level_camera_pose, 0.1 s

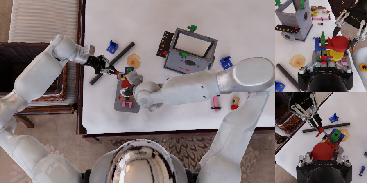R -32 1077 376, -28 87 41, 81 -1 58, 64. L -93 1074 444, 65 76 -5, -8 0 -100, 15. Camera 1278, 1 95 31, 100 -1 0
R492769344472587541581499558064 L477768361565576495492500400015

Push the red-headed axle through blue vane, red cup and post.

R492769344472587541581499558023 L479768361564576495492500400000
